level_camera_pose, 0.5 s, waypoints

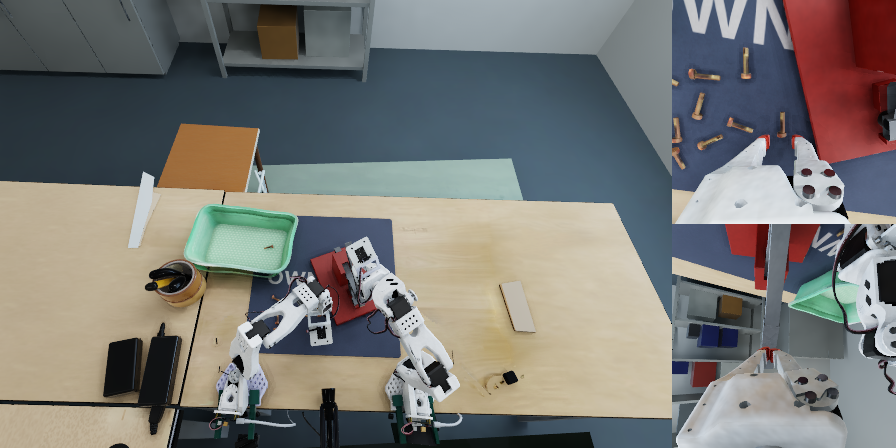R 50 673 302, -43 53 73, -85 2 -52, 0. L -20 840 259, -1 100 1, 99 1 13, 20. Camera 871, 2 85 52, 100 -2 0
R512668326457553573415502448000 L495710315499600501599501513020

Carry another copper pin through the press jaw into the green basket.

R513668326457554572415502448000 L495715314499600501599501513020
